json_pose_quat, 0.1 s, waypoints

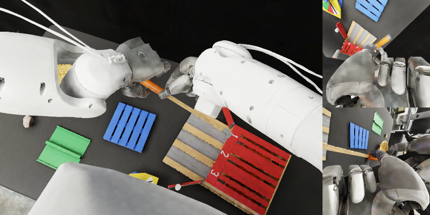R 459 74 226, -48 49 -73, -77 16 61, 15, tips -41 -85 191, -40 -108 191, -21 -78 98, -2 -81 93, 17 -87 81. L 462 109 265, 16 2 -99, 96 -23 15, 35, tips -46 77 196, -44 120 195, -19 78 100, 0 81 94, 19 84 83. Camera 197 -11 842, 34 12 -93, 34 -94 0
{"right": {"position": [0.459, 0.074, 0.226], "rotation": [0.059, 0.538, -0.759, -0.362], "gripper": 0.015, "thumb": [-0.041, -0.085, 0.191], "index": [-0.040, -0.108, 0.191], "middle": [-0.021, -0.078, 0.098], "ring": [-0.002, -0.081, 0.093], "little": [0.017, -0.087, 0.081]}, "left": {"position": [0.462, 0.109, 0.265], "rotation": [0.042, 0.781, 0.619, 0.072], "gripper": 0.035, "thumb": [-0.046, 0.077, 0.196], "index": [-0.044, 0.120, 0.195], "middle": [-0.019, 0.078, 0.100], "ring": [0.000, 0.081, 0.094], "little": [0.019, 0.084, 0.083]}}

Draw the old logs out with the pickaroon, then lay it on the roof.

{"right": {"position": [0.456, 0.073, 0.229], "rotation": [0.005, 0.566, -0.752, -0.338], "gripper": 0.000}, "left": {"position": [0.461, 0.106, 0.268], "rotation": [-0.003, 0.760, 0.650, 0.028], "gripper": 0.038, "thumb": [-0.046, 0.078, 0.196], "index": [-0.044, 0.119, 0.194]}}
